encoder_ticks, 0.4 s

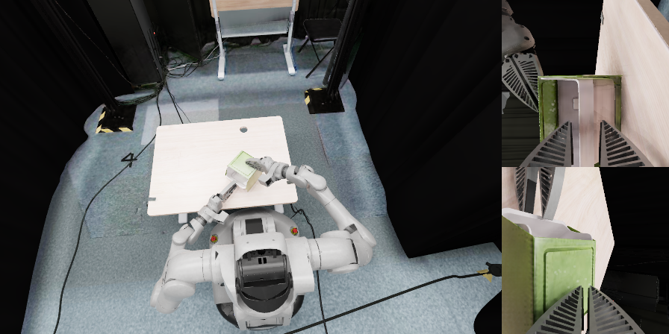R joints -66 -39 -20 -113 -48 19 37, 559 2 149, 58 68 -46, 29 35 89, 6. L joints 89 26 5 -87 84 -36 28, 481 87 57, 74 -67 -4, -3 2 -100, 35. Camera -140 23 1300, 50 -3 -86, -9 -100 -2
1301,1602,1815,765,1498,2268,2467,6,3063,2343,2100,1061,3000,1644,2369,35

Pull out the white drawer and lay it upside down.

1301,1604,1806,778,1490,2276,2452,6,3046,2327,2111,1066,3003,1656,2355,34
